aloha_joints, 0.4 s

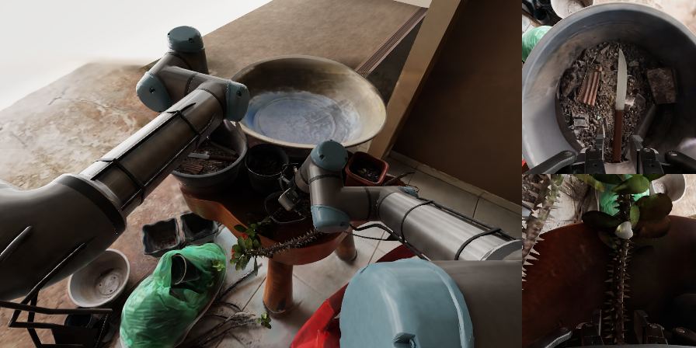R joints 96 -58 99 -144 -78 47, 649 -45 43, 19 24 -95, 60 74 31, 39. L joints 73 -53 63 -105 -88 72, 775 216 196, 11 0 -99, 99 2 11, 32. Camera 153 -3 788, 63 6 -77, 9 -100 0
[1.272, -0.930, 1.092, -1.832, -1.542, 1.261, 0.36, 1.677, -1.018, 1.734, -2.511, -1.354, 0.815, 0.45]

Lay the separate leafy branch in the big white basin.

[1.251, -1.107, 1.274, -1.861, -1.516, 1.117, 0.37, 1.686, -0.972, 1.727, -2.551, -1.356, 0.823, 0.44]
